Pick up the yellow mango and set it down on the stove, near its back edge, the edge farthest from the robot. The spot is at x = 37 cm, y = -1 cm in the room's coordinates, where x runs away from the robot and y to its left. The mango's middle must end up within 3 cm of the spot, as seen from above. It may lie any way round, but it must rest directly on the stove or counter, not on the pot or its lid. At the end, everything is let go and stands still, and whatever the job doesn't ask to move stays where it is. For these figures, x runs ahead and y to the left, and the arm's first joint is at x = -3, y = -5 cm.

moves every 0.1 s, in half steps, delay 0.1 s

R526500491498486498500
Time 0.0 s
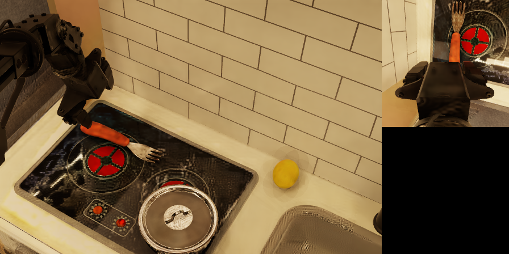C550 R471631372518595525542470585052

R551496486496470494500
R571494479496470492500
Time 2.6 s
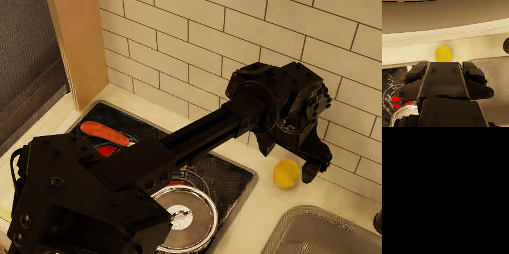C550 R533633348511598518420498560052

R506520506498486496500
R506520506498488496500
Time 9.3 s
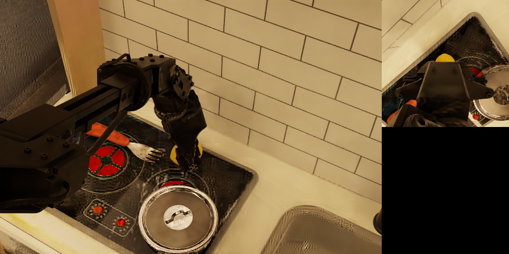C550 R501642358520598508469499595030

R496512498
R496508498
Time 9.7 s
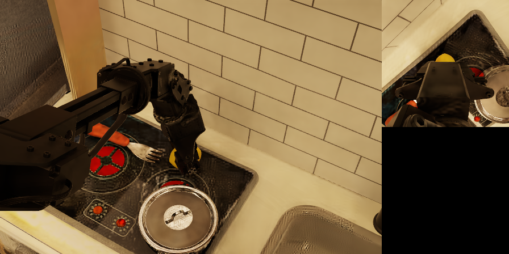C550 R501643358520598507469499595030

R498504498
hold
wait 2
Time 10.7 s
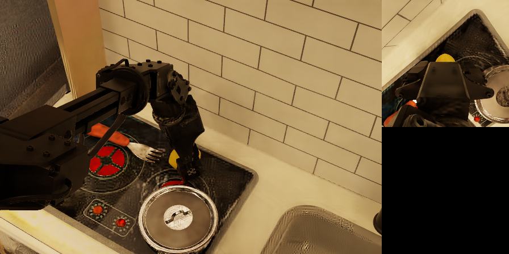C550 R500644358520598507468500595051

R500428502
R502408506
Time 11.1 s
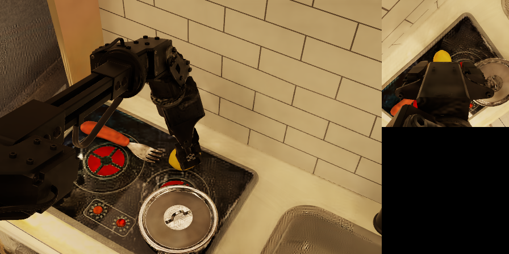C550 R501633356520598503470503595051

R500468506
R500488502
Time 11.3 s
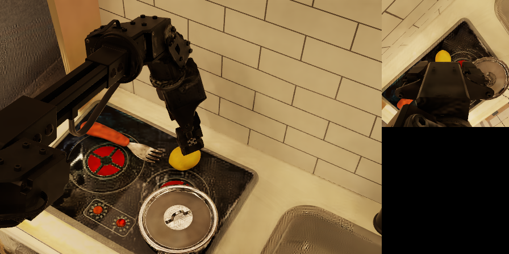C550 R501628357521598505470502595051

R498492500
R498492500
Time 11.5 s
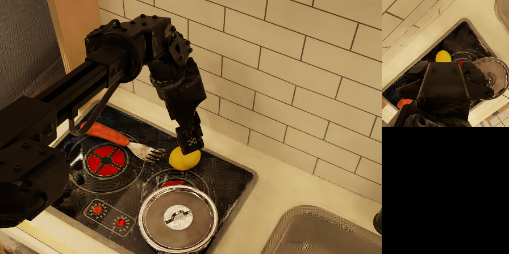C550 R501628357521598505470502595051

R500492502
R498494502
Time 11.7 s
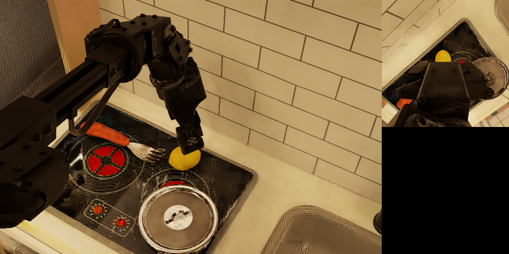C550 R501627357521598505469502595051

R500496502
hold
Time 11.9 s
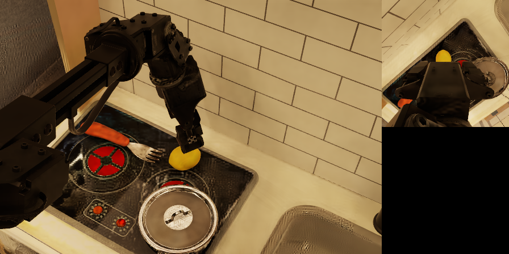C550 R501627357521598505469501595051

hold
hold
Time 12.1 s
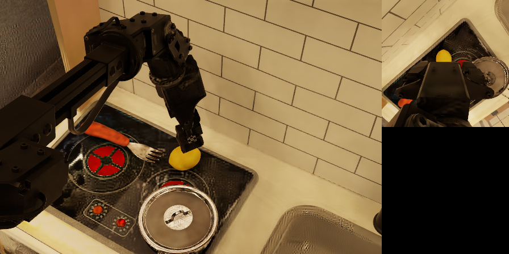C550 R501627357521598505469501595051

hold
hold
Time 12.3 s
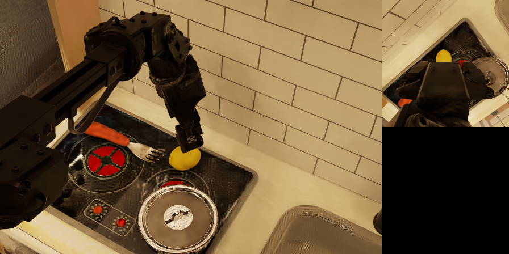C550 R501627357520598506469501595051

hold
hold
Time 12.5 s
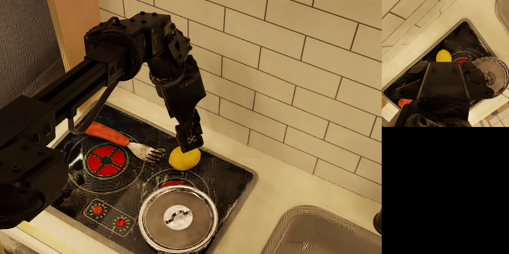C550 R501627357520598506469501595051

hold
hold
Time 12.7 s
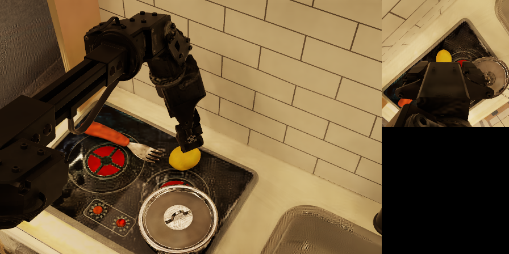C550 R501627357521598506469501595051

hold
hold
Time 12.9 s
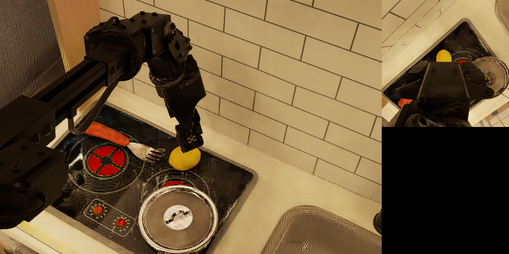C550 R501627357520598506469501595051

hold
hold
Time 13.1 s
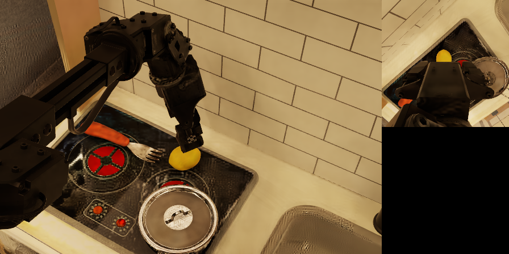C550 R501627357520598506469501595051

done
